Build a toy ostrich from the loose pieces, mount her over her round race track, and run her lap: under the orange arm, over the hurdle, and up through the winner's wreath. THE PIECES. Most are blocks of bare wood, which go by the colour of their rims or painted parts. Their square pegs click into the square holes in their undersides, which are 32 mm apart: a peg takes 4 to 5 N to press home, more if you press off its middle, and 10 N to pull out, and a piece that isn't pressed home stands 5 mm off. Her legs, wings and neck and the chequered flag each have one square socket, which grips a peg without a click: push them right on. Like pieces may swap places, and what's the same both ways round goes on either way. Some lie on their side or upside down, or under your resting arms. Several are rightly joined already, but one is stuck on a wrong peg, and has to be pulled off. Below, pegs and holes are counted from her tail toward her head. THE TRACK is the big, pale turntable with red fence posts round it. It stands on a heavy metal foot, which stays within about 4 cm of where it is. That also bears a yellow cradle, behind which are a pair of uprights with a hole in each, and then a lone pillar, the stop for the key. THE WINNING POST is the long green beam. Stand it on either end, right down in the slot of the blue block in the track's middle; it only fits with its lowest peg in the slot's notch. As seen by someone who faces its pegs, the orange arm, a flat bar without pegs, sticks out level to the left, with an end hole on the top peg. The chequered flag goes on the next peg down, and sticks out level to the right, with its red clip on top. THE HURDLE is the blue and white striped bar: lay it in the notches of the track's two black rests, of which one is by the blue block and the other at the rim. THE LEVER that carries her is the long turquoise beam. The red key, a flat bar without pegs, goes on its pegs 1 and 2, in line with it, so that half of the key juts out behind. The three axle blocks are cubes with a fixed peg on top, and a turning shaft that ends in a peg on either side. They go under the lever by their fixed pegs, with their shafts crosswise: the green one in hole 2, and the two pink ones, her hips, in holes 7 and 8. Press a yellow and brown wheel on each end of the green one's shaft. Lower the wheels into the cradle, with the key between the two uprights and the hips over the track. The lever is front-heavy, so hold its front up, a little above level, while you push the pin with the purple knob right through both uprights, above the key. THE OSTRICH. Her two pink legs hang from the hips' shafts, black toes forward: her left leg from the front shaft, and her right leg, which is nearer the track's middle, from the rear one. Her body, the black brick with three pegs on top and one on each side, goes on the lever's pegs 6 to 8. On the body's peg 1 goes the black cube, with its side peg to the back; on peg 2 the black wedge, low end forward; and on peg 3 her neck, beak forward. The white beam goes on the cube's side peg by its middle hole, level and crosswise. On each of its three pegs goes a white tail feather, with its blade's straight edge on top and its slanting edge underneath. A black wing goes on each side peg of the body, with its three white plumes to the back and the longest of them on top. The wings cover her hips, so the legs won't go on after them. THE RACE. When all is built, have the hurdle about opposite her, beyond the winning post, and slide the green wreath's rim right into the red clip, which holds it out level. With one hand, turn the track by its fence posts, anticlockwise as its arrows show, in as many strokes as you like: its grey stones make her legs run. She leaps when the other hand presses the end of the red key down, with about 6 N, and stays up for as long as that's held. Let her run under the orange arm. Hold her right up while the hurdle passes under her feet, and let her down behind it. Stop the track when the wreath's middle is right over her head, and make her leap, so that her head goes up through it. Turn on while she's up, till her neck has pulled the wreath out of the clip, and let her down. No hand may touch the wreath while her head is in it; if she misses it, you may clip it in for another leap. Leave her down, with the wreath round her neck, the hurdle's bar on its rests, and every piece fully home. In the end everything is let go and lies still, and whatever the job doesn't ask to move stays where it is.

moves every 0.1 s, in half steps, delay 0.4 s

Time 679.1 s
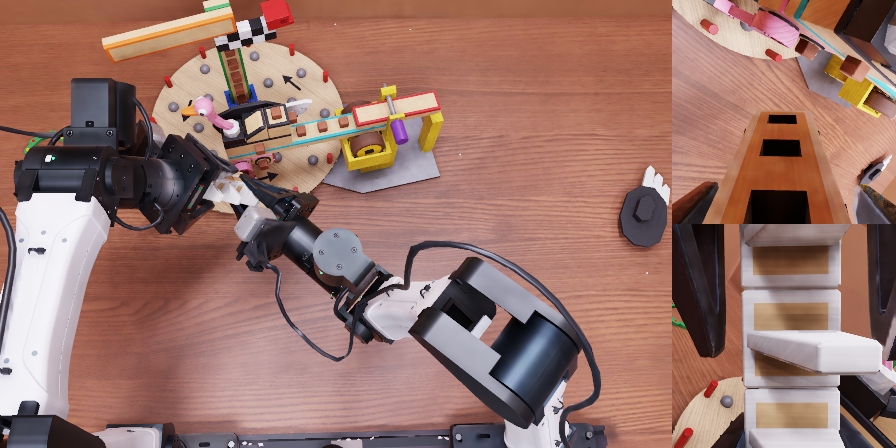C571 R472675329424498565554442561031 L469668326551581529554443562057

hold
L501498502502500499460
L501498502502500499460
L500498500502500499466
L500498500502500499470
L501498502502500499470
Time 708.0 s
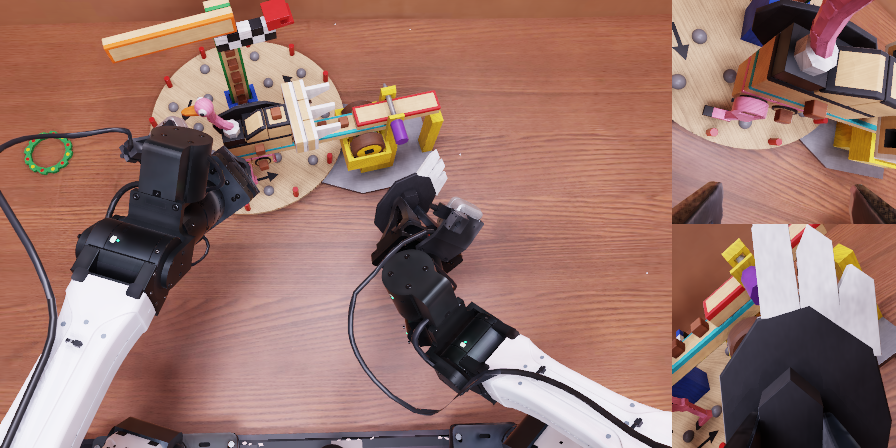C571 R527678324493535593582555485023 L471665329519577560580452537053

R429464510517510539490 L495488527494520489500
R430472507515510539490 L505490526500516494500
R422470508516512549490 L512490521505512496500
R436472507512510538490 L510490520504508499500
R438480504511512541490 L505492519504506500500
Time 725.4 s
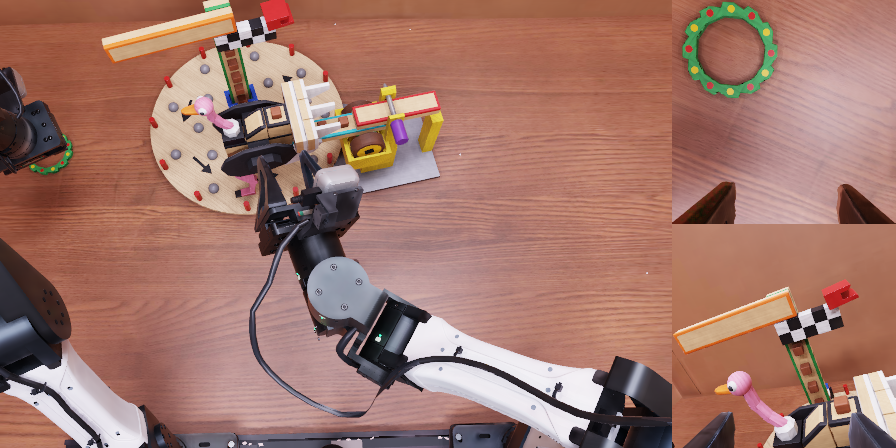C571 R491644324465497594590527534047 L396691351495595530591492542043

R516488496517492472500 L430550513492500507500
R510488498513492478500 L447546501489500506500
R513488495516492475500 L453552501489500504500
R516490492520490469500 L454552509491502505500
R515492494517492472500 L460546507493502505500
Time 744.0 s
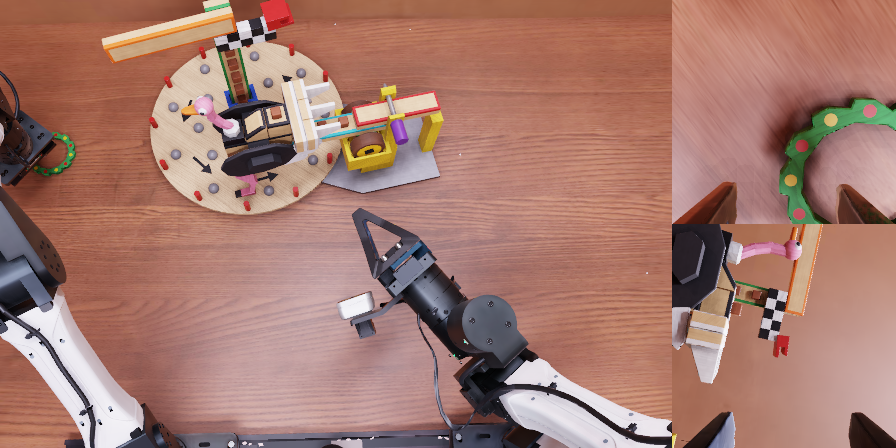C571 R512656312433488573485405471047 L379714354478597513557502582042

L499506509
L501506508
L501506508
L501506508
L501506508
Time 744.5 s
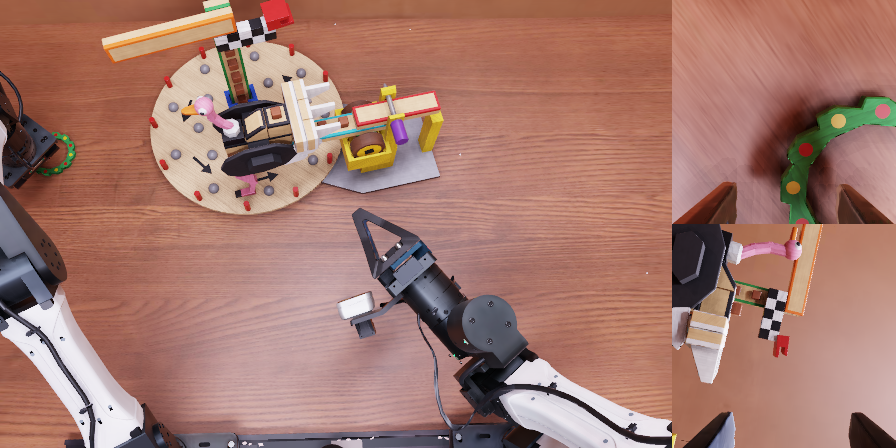C571 R512656312433488573485405471047 L379716354478597512557502582042

L501506508
L501506508
L501506508
L502504506
L501500504
L501498504
L503500503
L503500503
L503500503
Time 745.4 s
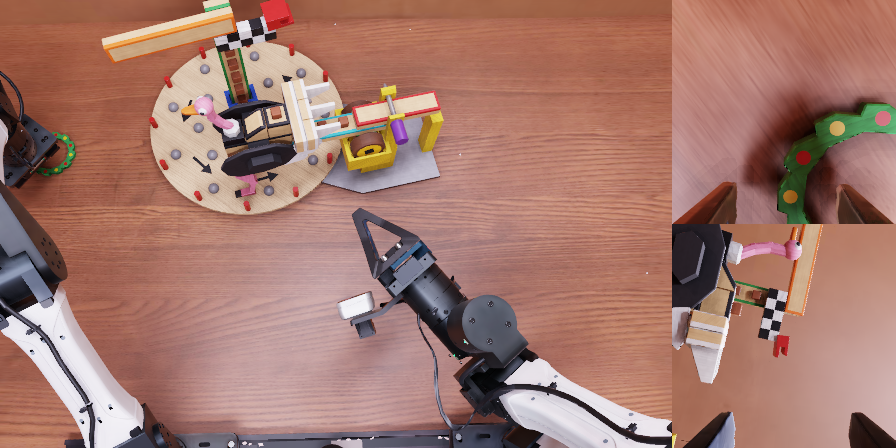C571 R512656312433488573485405471047 L379717355478597512557502582042

L503500503
L503500503
hold
L503500503
hold
L503506503502502499495
L503512503502502499495
L504516499499502498492
L508518493497502497492
L509518490496502495492
L509514490497502497492
L509514490497502497492
L509514490497500497492
L510514488496502495492
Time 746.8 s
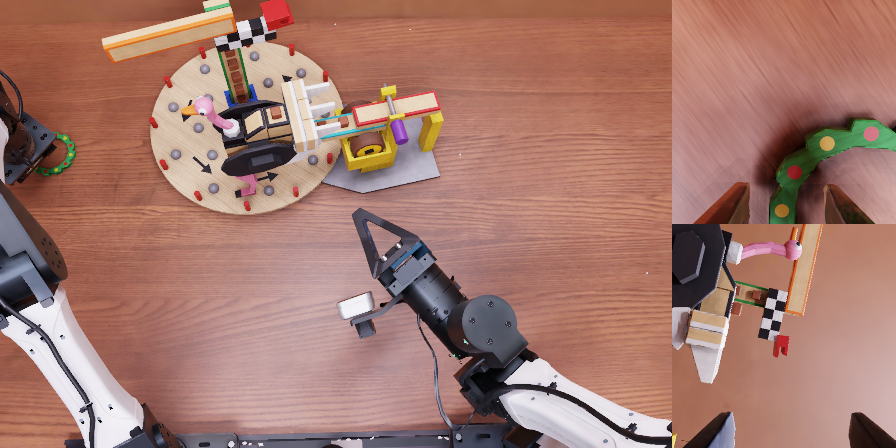C571 R512656312433488573485405471047 L378717356477596514557501583029

L510514488496502495492
L510514488496502495493
L510514488496500495494
L510514488494502496495
L508514488494500496495
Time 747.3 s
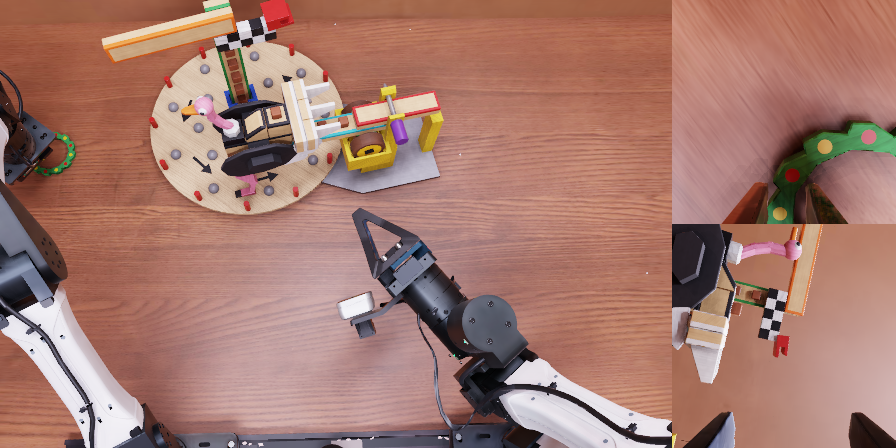C571 R512656312433488573485405471047 L378717357477596515557501582014

L508514488
L508514488
L508514488
L508514488495502498540
L508514488495502498540
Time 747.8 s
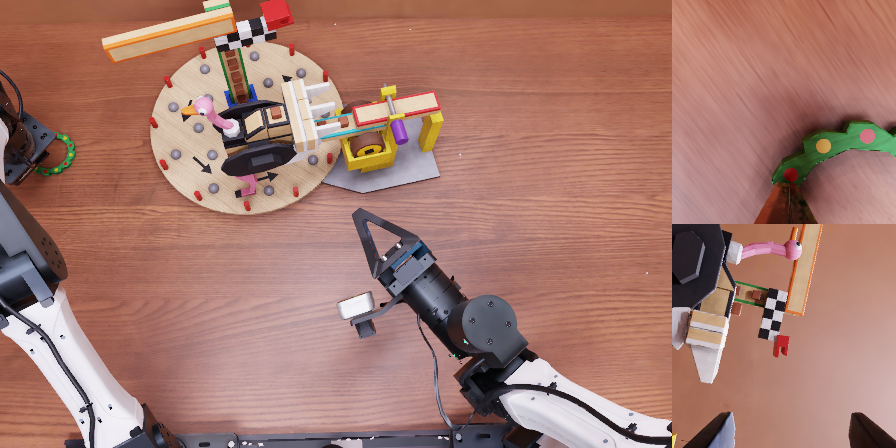C571 R512656312433488573485405471047 L378717357477596515557500582000

L508514486495500498523
L505514485495500498500
L505514485495500498500
L505514485495500498500
L505514485495500498500
L505514485495500498500
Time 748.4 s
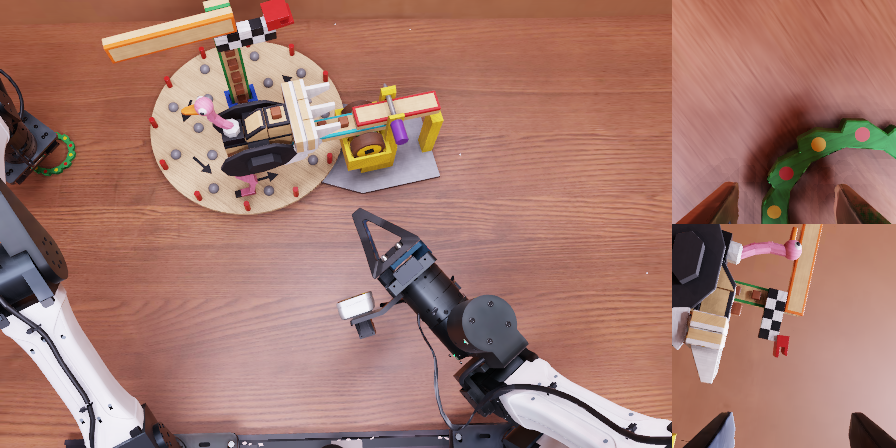C571 R512656312433488573485405471047 L379717357477596515557500582042

L505510490
L502504495
hold
hold
L504470499503500501500
R498500501 L507440497
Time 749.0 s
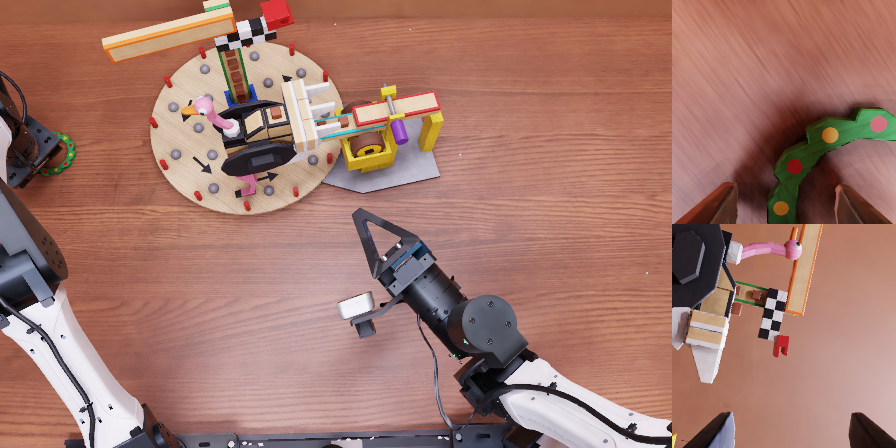C571 R512656312433488573485405471047 L379718356478597514557501582042

L510420498505500502500
L507394508511500507500
L501374521518500508500
L498380522519500510500
L492416524518500508500
L494452517513500506500
L494474513508500503500
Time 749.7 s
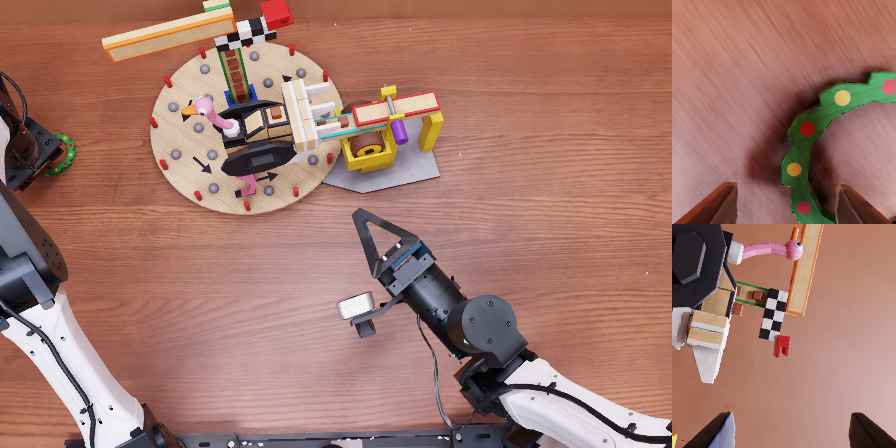C571 R512657313433488573485405471047 L382714352481598510557503582042

L493482511507500502500
L495488508
L495492508505500502500
L497500503503500501500
L498506501500500500500
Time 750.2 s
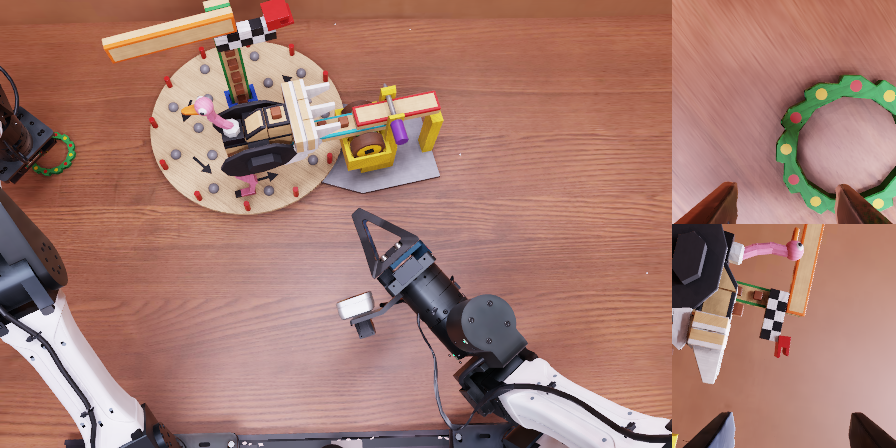C571 R512657313433488573485405471047 L382709354479597513557502582042

L499512498
L499512498497500499500
L499510496
L499508498
L499504498
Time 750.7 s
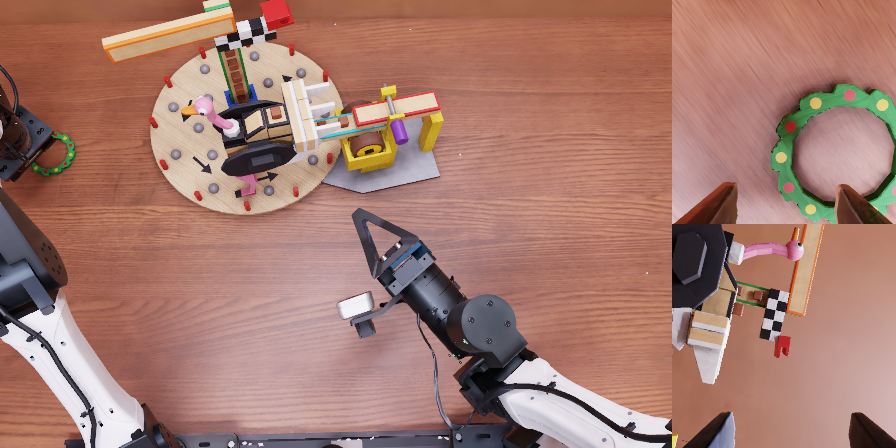C571 R512657313433488573485405471047 L381709355478596515557501582042

hold
hold
hold
L496510500
L493516498500498500500
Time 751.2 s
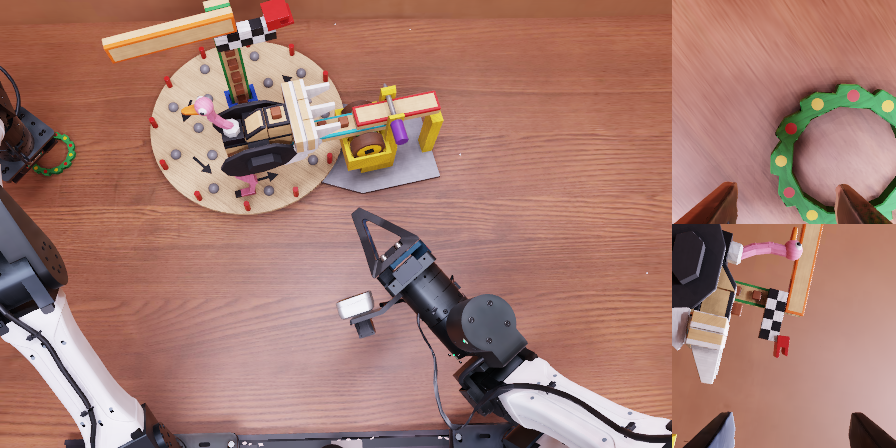C571 R512656313433488573485405471047 L381711355479597514557501582042

L491522499
L491520499
L492522497
L494524496
L495526498
L495524498
L494518496
L496512495
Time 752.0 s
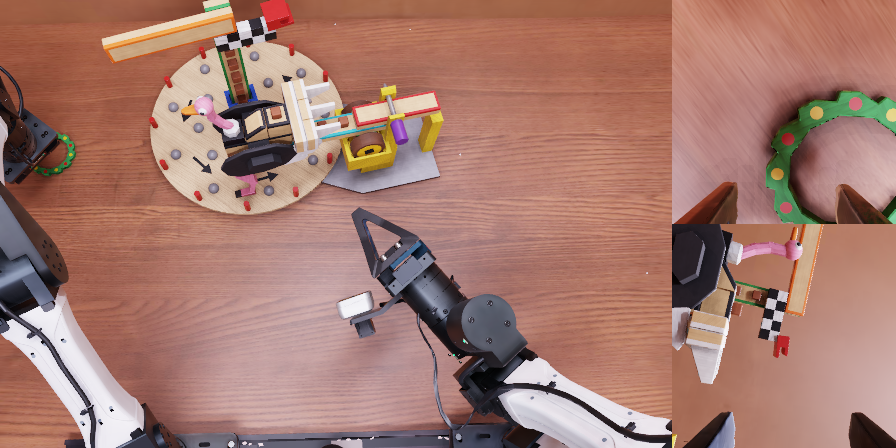C571 R512656313433488573485405471047 L381714356478597514557501582042

L494506496
L494506496
L494506496
L495506498
L494506496
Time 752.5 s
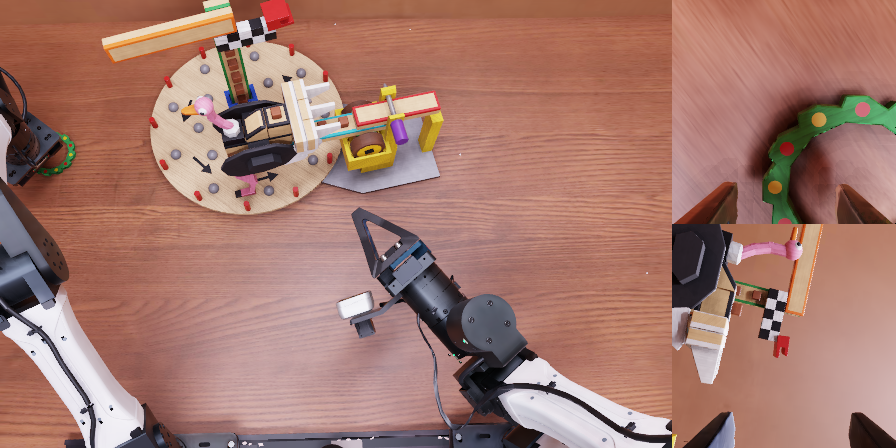C571 R512656313433488573485405471047 L381716356478597514557501582042

L494506496
L494506496
L494506496
L494506496
L496506495
L496506495
L497504499
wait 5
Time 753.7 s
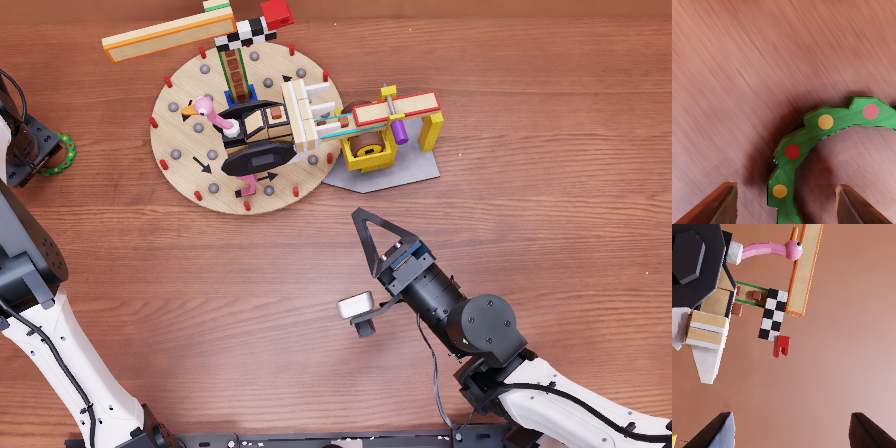C571 R512656313433488573485405471047 L380717355479597513557501582042

L498502501501500502495
L498508501501500502495
L499512498501500502492
L502512493498500501492
L502508493498500501492
L500504496498500501492
L500502496498500501492
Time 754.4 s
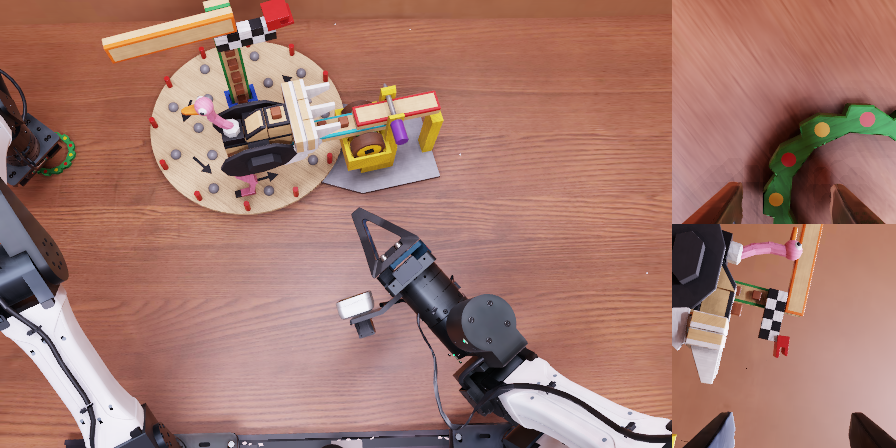C571 R512656313433488573485405471047 L380718356478596515557500582035

L500502496498500501492
L500502496498500501492
L500502496498500501492
L501502497498500501493
L501502497498500501494
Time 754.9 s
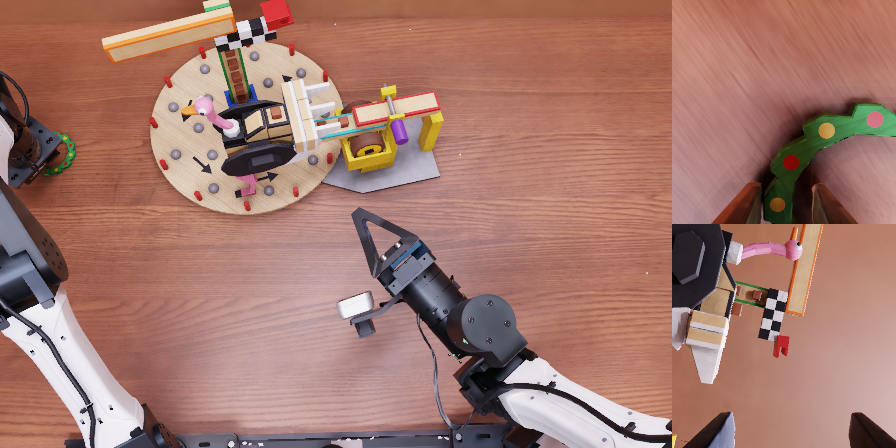C571 R512656313433488573485405471047 L380718356478596515557501582019

L501502497498500501495
L501502497498500501495
L501502497498500501495
L501502497498500501506
L498454505505500502500
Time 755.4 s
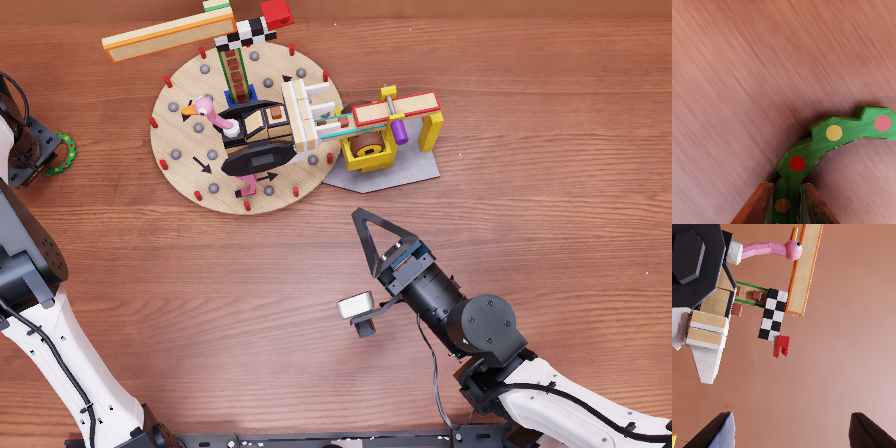C571 R512656313433488573485405471047 L380718356478596515557501582012

L494406513510502505500
L508368510514506508500
L519334512519510510500
L510346522524508512500
L523336521529512515500
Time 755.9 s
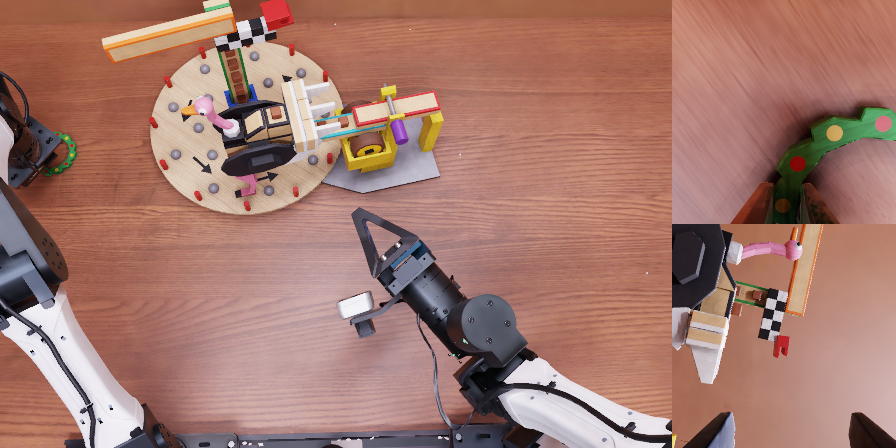C571 R512656313433488573485405471047 L381718354479597512557502582012

L542340514526518514500
L555330505526522514500
L543364505523518510500
L543364501523516510500
L548362497522518509500
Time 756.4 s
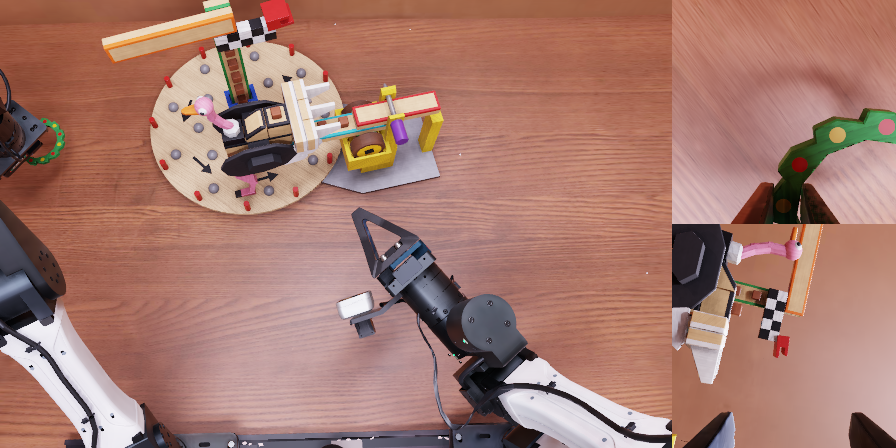C571 R512656313433488573485405471047 L384695353475595520561499579012

L555340499526520512500
L543362505527518509500
L544346505530518510500
L549332501532520511500
L544354505530518510500
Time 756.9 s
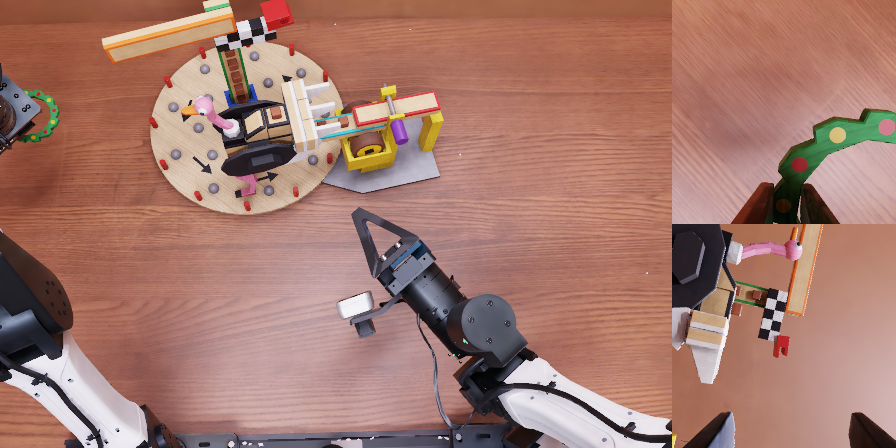C571 R512656313433488573485405471047 L391677352472591530568497574012

L550336502535520513500
L555326494532522511500
L547356495527518509500
L564350493530526510500
L581352482528532511500
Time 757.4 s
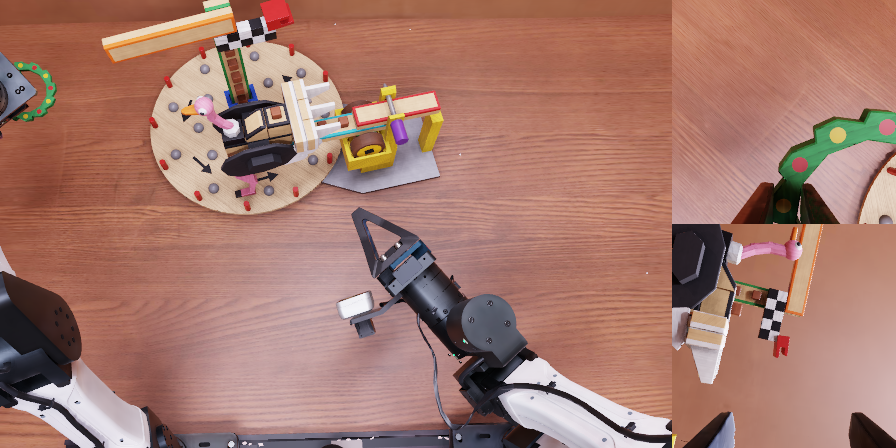C571 R512656313433488573485405471047 L397658352470587540574494567012

L570376487524528508500
L573386485524530508500
L578402479518532508500
L593408476515536507500
L602418475514542508500
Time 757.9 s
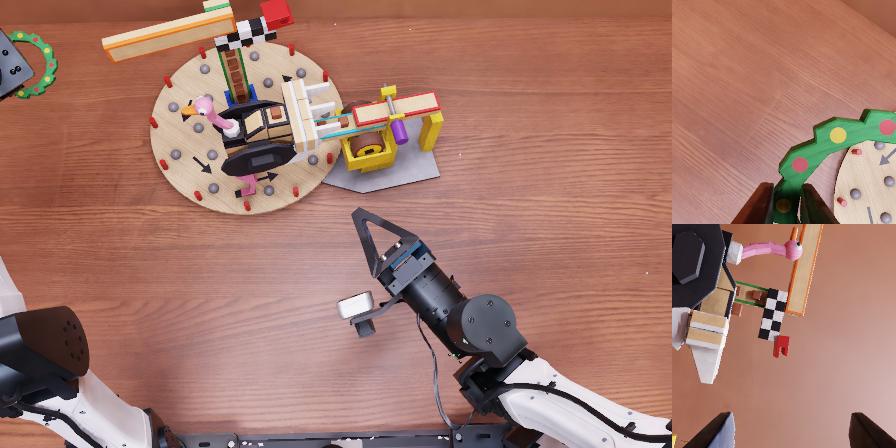C571 R512656313433488573485405471047 L407640351472582550582493556012

L603430472513542506500
L594442471510540505500
L595454468506540504500
L596466466501542504500
L587472469503540501500
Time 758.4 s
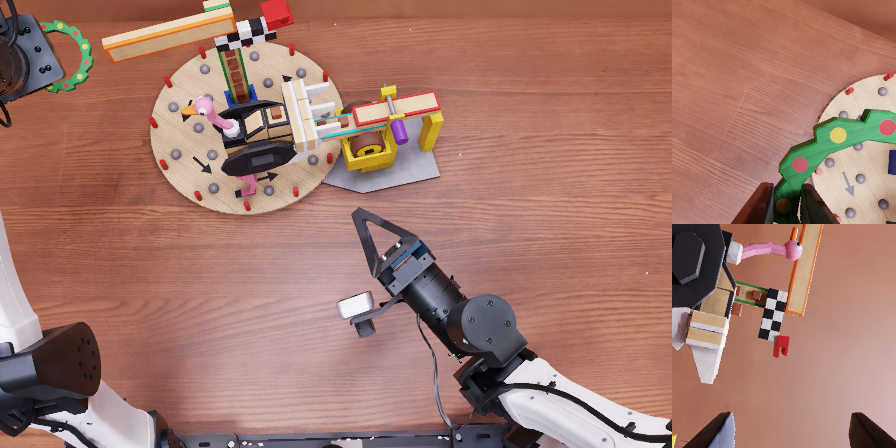C571 R512656313433488573485405471047 L421633348480581555592497539012

L589470469503542503500
L594466465503544503500
L585464466505540502500
L586460468509540501500
L590456466509542501500
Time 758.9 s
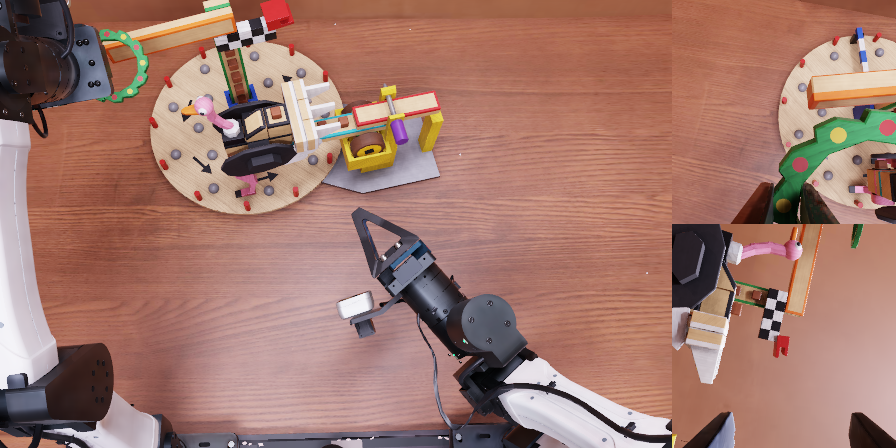C571 R512656313433488573485405471047 L437632345490583555599501517012

L581456465509538501500
L582466467508540499500
L582472469510542498500
L579478466510540498500
L582492467510540498500
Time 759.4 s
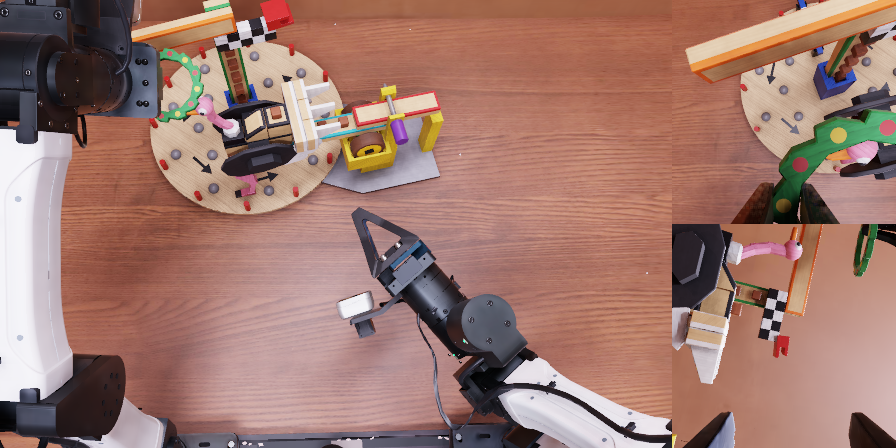C571 R512656313433488573485405471047 L454633341501586551600504492012

L582500467510540498500
L580504468510540498500
L578508469510540498500
L578512469511538496500
L579516466511540496500
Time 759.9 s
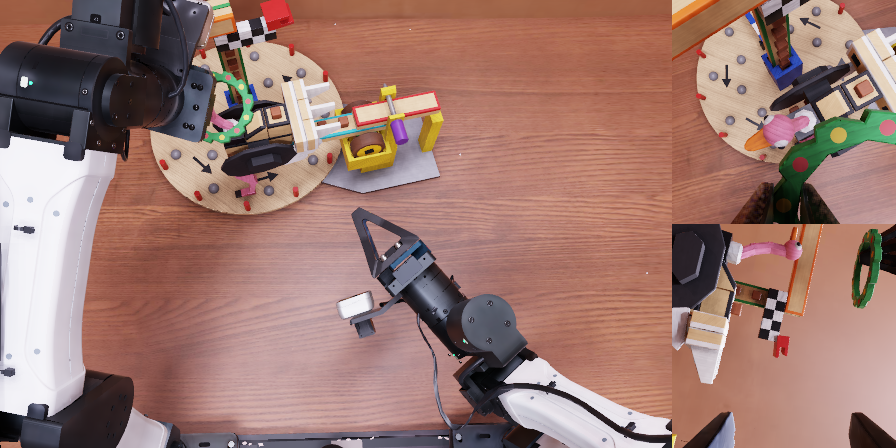C571 R512656313433488573485405471047 L468637338510586550595507469012

L557500470511530494500
L551496472511528494500
L550492475512526493500
L554494473511526494500
L548490473509524495500
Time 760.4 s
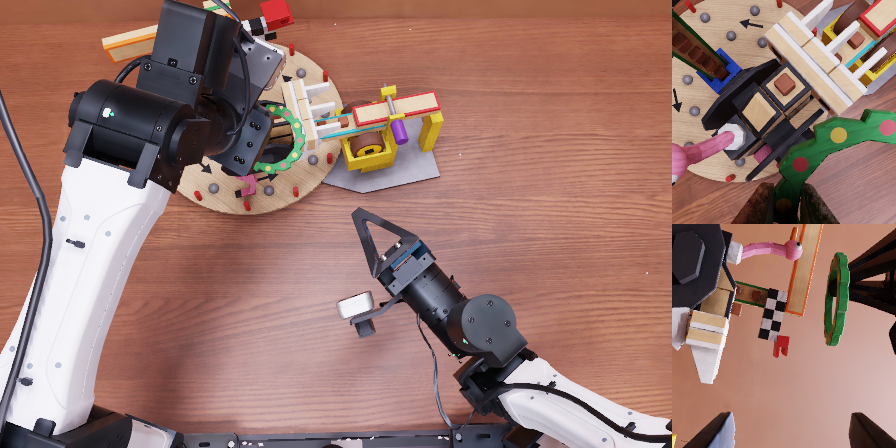C571 R512656313433488573485405471047 L481647335519586547586509449012

L537488480509520495500
L530486484508516493500
L527484486506514493500
L525482486505512492500
L525484488505512492500
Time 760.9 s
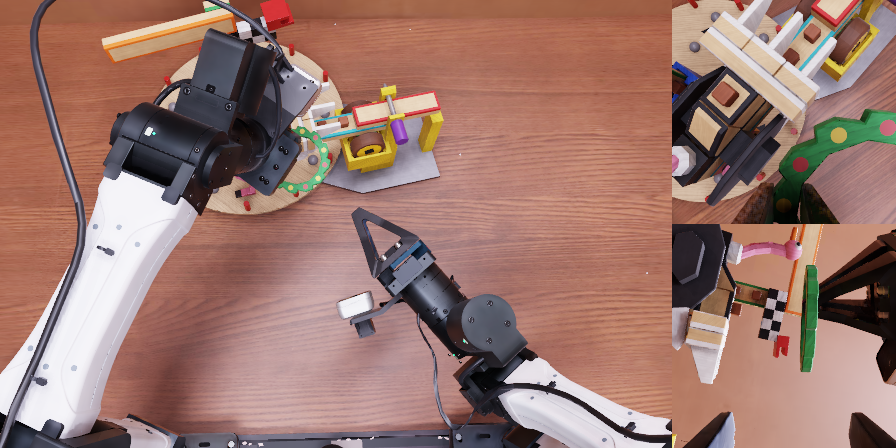C571 R512656313433488573485405471047 L488652334523586546579511440012

L526488490505512492500
L526490490504512494500
L524486489504510494500
L520484490503508492500
L518484491503508492500
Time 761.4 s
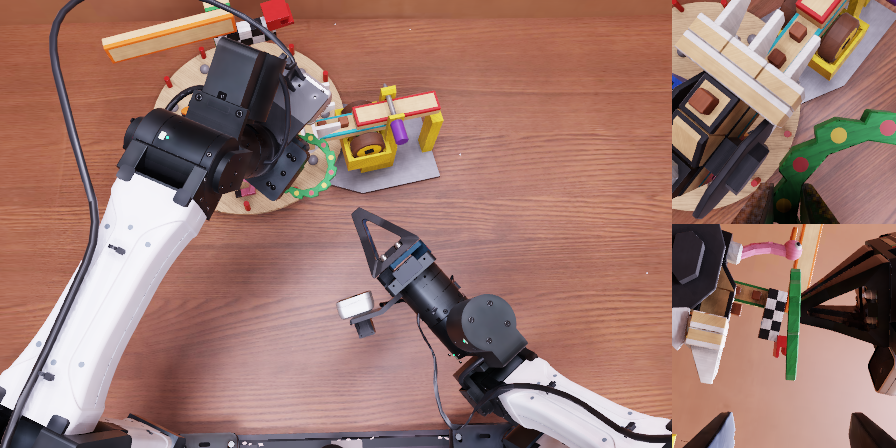C571 R512656313433488573485405471047 L490655333524586545577512437012

L518482491503508492500
L519482493503508492500
L517482494503506492500
L517480494503506492500
L517482494503506492500
